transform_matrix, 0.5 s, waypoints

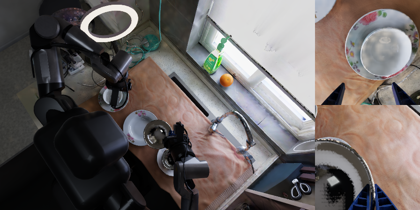R 323 -105 143, 25 62 -74, 85 -50 -14, 6. L 250 236 168, -11 11 -99, -70 70 15, 59. Camera 167 -181 1129, 19 23 -96, 78 -63 0
right matrix: 0.458 0.854 0.248 0.323 0.598 -0.502 0.625 -0.105 0.658 -0.138 -0.740 0.143; gripper: 0.006
left matrix: -0.709 -0.697 -0.107 0.250 -0.705 0.701 0.106 0.236 0.001 0.151 -0.989 0.168; gripper: 0.059

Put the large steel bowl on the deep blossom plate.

right matrix: 0.225 0.974 0.011 0.301 0.717 -0.173 0.675 0.000 0.660 -0.144 -0.738 0.132; gripper: 0.000
left matrix: -0.709 -0.697 -0.108 0.250 -0.706 0.701 0.106 0.237 0.002 0.151 -0.989 0.168; gripper: 0.060
